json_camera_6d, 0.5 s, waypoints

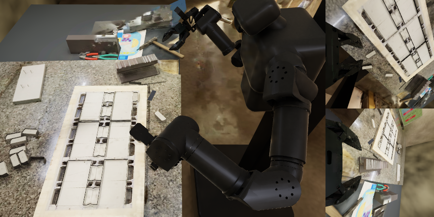R 6 -345 1358, -74 64 22, -39 -67 63, 95. L -9 195 919, -7 29 96, 64 -72 26, 46. Camera 931, 0 -66 -75
{"right": {"position": [0.006, -0.345, 1.358], "rotation": [-0.555, -0.381, -0.740, -0.388, -0.668, 0.635], "gripper": 0.095}, "left": {"position": [-0.009, 0.195, 0.919], "rotation": [-0.762, -0.633, 0.136, 0.644, -0.719, 0.260], "gripper": 0.046}}

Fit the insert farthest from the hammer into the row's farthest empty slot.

{"right": {"position": [0.006, -0.345, 1.358], "rotation": [-0.555, -0.381, -0.740, -0.388, -0.668, 0.635], "gripper": 0.095}, "left": {"position": [-0.016, 0.187, 0.939], "rotation": [-0.847, -0.517, 0.121, 0.520, -0.761, 0.388], "gripper": 0.046}}
